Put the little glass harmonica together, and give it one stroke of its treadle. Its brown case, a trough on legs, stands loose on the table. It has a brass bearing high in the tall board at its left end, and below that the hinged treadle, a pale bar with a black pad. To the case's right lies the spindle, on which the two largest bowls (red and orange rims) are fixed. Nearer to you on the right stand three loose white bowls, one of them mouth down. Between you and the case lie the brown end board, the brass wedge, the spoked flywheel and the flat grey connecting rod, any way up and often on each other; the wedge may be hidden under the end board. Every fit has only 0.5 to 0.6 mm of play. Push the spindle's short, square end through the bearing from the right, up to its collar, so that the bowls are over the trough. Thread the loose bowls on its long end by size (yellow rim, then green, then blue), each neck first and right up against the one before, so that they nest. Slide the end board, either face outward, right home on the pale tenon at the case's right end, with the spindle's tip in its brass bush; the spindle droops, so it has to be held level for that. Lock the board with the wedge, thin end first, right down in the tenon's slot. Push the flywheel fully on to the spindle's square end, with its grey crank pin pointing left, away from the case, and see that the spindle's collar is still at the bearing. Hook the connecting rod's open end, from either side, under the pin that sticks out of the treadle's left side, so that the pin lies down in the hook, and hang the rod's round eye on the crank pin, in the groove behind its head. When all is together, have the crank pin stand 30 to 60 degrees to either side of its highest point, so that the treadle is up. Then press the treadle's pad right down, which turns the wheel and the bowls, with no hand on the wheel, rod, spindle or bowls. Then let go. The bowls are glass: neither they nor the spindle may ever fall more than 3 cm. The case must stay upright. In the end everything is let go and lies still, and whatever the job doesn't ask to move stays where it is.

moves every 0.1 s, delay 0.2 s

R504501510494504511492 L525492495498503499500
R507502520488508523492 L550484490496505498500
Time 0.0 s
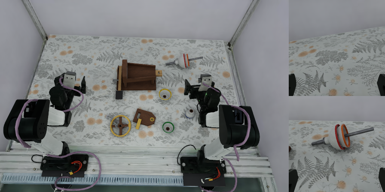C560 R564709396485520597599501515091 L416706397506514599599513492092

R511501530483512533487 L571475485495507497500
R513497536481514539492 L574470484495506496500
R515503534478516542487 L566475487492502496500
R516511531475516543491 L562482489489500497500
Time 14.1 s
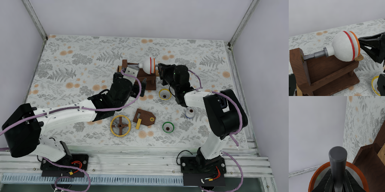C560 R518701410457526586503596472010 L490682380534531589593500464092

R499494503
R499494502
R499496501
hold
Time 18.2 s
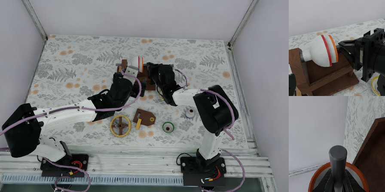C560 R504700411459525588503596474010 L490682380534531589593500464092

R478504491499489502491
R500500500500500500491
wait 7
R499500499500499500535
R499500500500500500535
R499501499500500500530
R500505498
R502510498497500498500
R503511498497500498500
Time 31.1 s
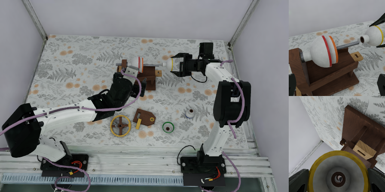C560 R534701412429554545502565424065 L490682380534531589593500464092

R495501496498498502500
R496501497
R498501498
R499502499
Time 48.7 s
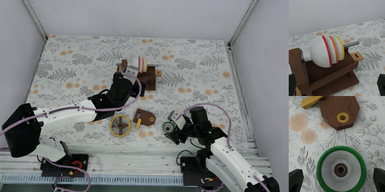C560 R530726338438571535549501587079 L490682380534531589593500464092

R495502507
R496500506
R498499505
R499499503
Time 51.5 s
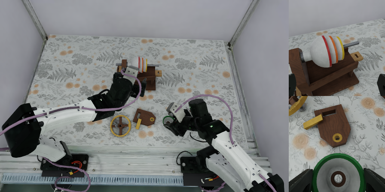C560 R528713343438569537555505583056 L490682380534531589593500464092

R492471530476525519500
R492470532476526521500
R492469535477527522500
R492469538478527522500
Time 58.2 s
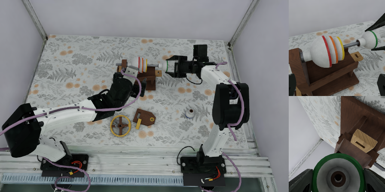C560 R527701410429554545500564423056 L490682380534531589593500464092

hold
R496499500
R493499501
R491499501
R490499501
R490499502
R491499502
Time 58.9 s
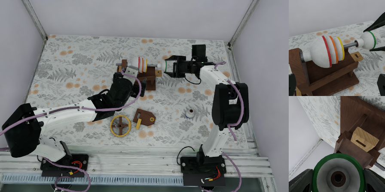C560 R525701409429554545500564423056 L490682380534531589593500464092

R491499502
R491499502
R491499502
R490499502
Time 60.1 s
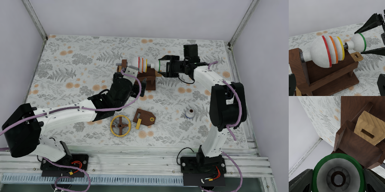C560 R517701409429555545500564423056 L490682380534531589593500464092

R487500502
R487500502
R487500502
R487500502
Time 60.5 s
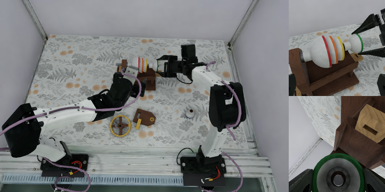C560 R515701409430555546500564423056 L490682380534531589593500464092

R486500502
R486500502
R485500502
R484500502
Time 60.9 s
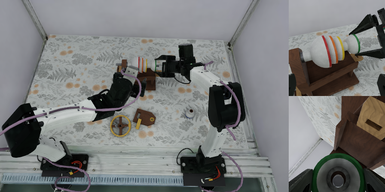C560 R513700409430555546500564423056 L490682380534531589593500464092

R483500502
R483500502499497501500
R483500502499497501500
R482500502499496501500
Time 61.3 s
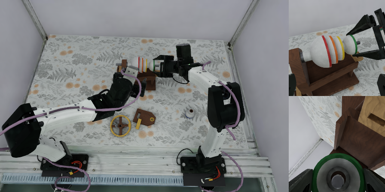C560 R511700409431555547499564423056 L490682380534531589593500464092

R482501502499496502500
R482501502499496502500
R485501502499497502500
R487500502499497502500
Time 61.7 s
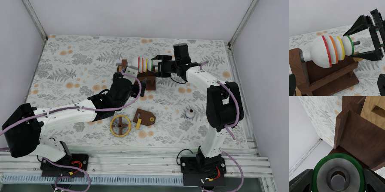C560 R508700409431556547500564423056 L490682380534531589593500464092

R488500502499496502500
R489501502499496502500
R489501502499496502500
R489501502499496502500
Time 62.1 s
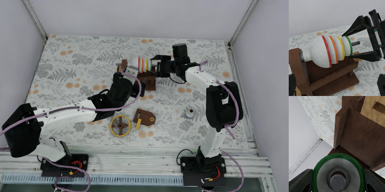C560 R508700409432556547500564423056 L490682380534531589593500464092

R491500502500497502500
R495499501
R496499500
R496499500
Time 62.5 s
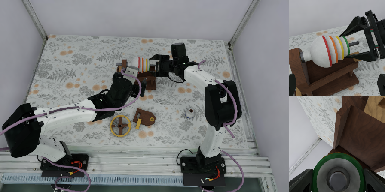C560 R506701410431556546500564423056 L490682380534531589593500464092

R496499500500498502515
R496499500500498502515
R496499500500498501512
R502501503
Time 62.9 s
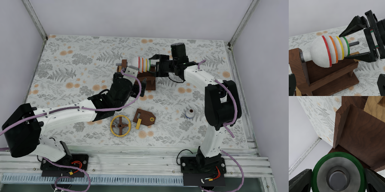C560 R504700409429555544501563423069 L490682380534531589593500464092

R506502505
R507502504500503499500
R516498500500503499500
R525493496
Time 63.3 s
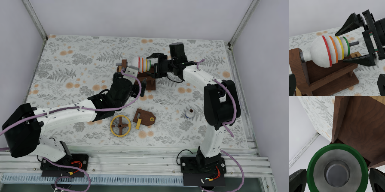C560 R503700409427554543502564423070 L490682380534531589593500464092

R532489491
R538485485
R539480478502500498500 L524509496497507503492
R538480474502498498500 L548517493493514507492
R540480472503498498500 L569526489490520510486
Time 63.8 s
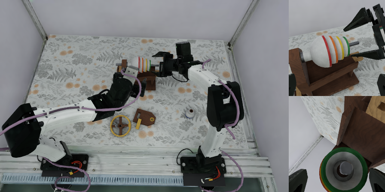C560 R512696409429553546498564423070 L490682380534531589593500464090

R544481472503498498500 L580530482488524511491
R546482471504498498500 L577534475488526512487
R545481470504497498500 L573537471487526512492
R544481471505497498500 L569540467487525512487
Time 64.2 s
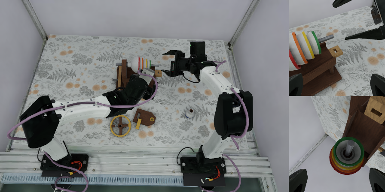C560 R525688405430551550497568427070 L511690378546542578585503448074

R543483473504496498500 L567543463487525513491
R543484478505496498500 L564546458487525513486
R542484482505496498500 L560548455487525513491
R541479491507496498500 L556549452486525512487
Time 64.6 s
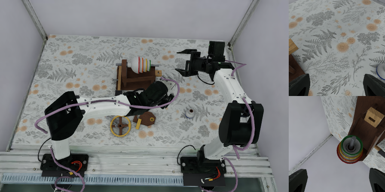C560 R540681401431549554497573431070 L532702370556556561571504430058

R541475496510496499500 L552550450486524512492
R541477501510496499500 L535536462490518509495
R541485505508496499500 L518521474493512506500
R527495502504496500500 L505507485496507504500
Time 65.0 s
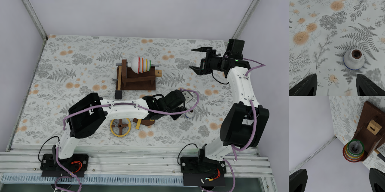C560 R555673402433544560498579439070 L548717358560568541556502417045

R511500496501495500500 L503498493498504501500
R498502490500495501500 L503496496499503500500
R496500491499496501500 L503496496
R497500493500497501500 L503496497
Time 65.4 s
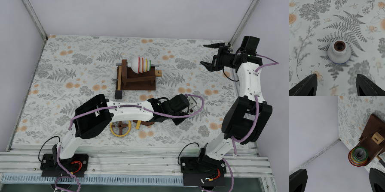C560 R563672404433542561499582442070 L548719355560571537552501415045

R497500493 L503496498
R497500494 L502498499
R498500496
R499500497 L499502499
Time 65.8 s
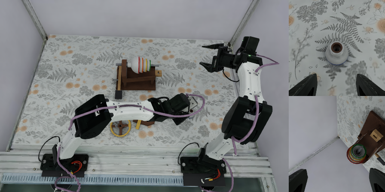C560 R562672403431542559500582442070 L549718355561571536551500414045

R499500498
hold
hold
hold
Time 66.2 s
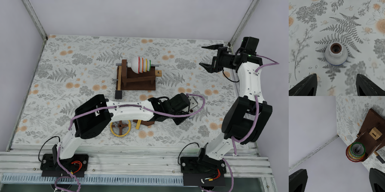C560 R562672403431542559500582442070 L549718355561571535550500414045

hold
hold
hold
hold
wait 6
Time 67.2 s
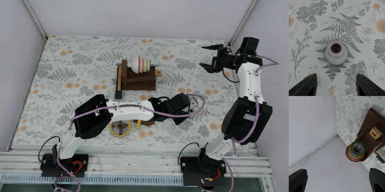C560 R562672402431542559500582442070 L549718355561571535550500414045

hold
hold
hold
hold
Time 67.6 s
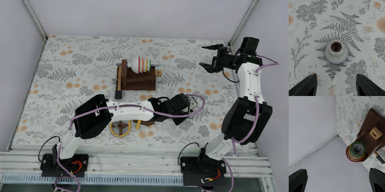C560 R562672403431542559500582443070 L549719355560572535550500414045

L510508506
L518515511
L520516512501500499500
L522515514
L520507514502500498500
L522499516503500496500
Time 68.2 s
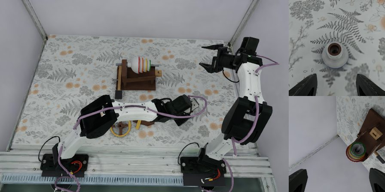C560 R562672403431542559500582442070 L552726356558574534550501414045

L520497516503500496500
L515500514502500497500
L513501513
L512501512
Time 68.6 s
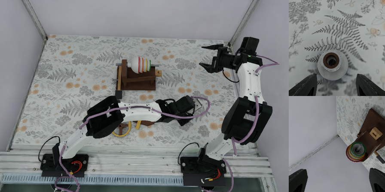C560 R562672403431542559500582442070 L557728357559572535550501413045

L511498511
L510498511
L511498511501500497500
L511499511
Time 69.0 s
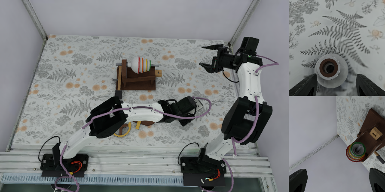C560 R562672403431542559500582442070 L558730358559572535550501413045

L509498510
L507496510
L506494509
L506492510501500497500
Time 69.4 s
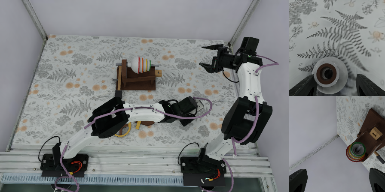C560 R562672403431542559500582442070 L560732358559573535550501413045

L506492510501500497500
L505494509
L502497507
L500501503
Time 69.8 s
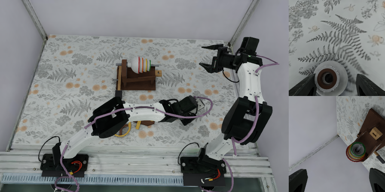C560 R562672403431542559500582442070 L561730360561571535550500413045

L500502500
L500501498
hold
hold
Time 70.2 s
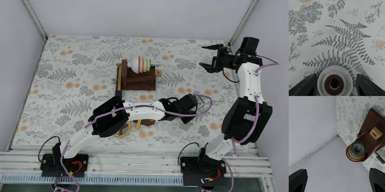C560 R562672403431542559500582442070 L561730361561571535550500413045

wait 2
L500499499500500500466
L500499499500500500466
L500500500500499500478
L500500500500499500488
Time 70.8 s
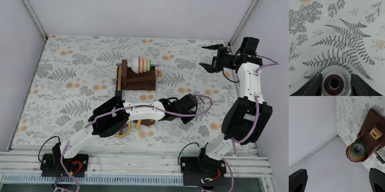C560 R562672403431542559500582442070 L561730361561571535550500413024

L500500500500499500488
L499500501500499500488
L499493501
L499487501
L499475501499498499490
L499463502499497498490
L495457507495491492490
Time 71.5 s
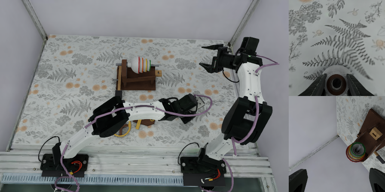C560 R562672403431542559500582442070 L561729361561571535550500413024

L491454512492485486490
L486453516488479480490
L482454521486475475490
L481456524485473472490
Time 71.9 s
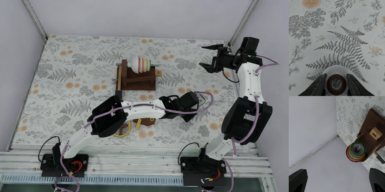C560 R562672403431542559500582442070 L560723362562569536557493418024

L482458524484472470490
L482457522484473468490
L481455521484473467490
L479453521485474466490
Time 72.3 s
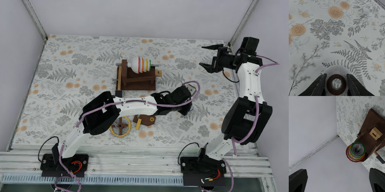C560 R562672403431542559500582442070 L555718368566562542571468437024

L478451522485474465490
L476451521485475464490
L474452520484475464490
L471453518484477463490
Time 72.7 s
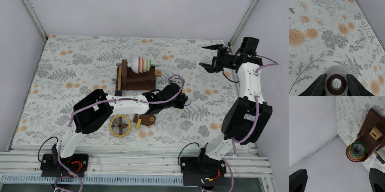C560 R562672403431542559500582442070 L549711373570552549571441461024

L469453517484477463490
L467454515484479462490
L466453515484479462490
R483502480 L464454513485481461490
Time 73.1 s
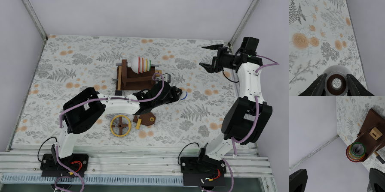C560 R562672403431542559500582442070 L541705376572541556556419486024

R465505461499500500500 L463455511485482461490
R452508442 L461457509485483460490
R447500437503499499500 L460457507485483460490
R456504440506501499500 L470463506490487469490
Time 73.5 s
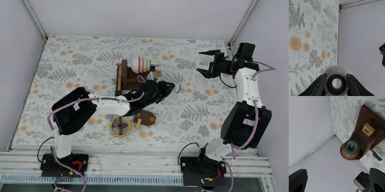C560 R554677392430544556500578438070 L532698379573528562530405509024

R463515443504503500500 L481470504494491478490
R478515465502504500500 L490476503498495486490
R490506487502504500500 L492484502499496491490
R501497507503504500500 L491488501500497494490
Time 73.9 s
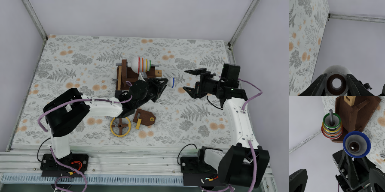C560 R539681370429543556502580440070 L527691381572518567507402519024

R503499511 L491489501501497496490
R502500507 L492490501501498497490
R501501506 L494491501501498498490
R501501504 L497494501
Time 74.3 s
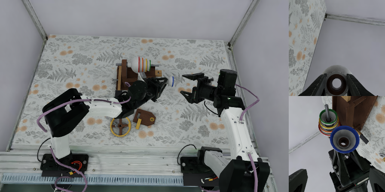C560 R539680370431542559500581442070 L525690381572516568503402520024

R500500503
L500504500
L501505499
L501505499
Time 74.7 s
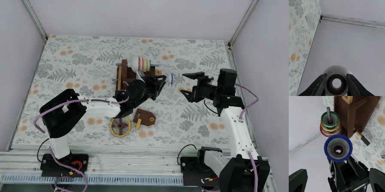C560 R540680372431542560500582443070 L525687381571514569500402519024

L501504499
L501504499
L501504499
L501504499
L501504499
L501504500
L501504500
L501504500
L501504500
L501503500
L501503500
L501503500
L501502500
hold
